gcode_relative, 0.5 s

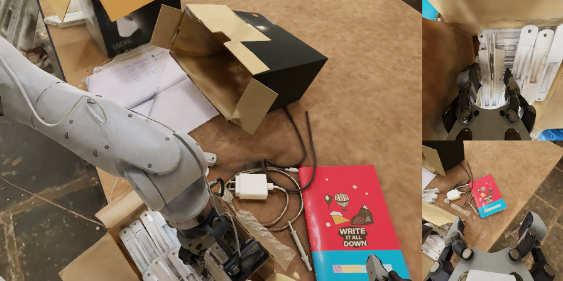R 458 -338 260, 79 22 -57, 29 -96 2, 121. L 351 -89 76, 1 -38 -92, -98 17 -8, 51. Camera 196 -203 714, 46 37 -81, 63 -78 0

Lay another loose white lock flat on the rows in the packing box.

T2 G91 G1 X3.4 Y56.7 Z55.8 A-0.5 B-1.2 C-1.8 S51.9
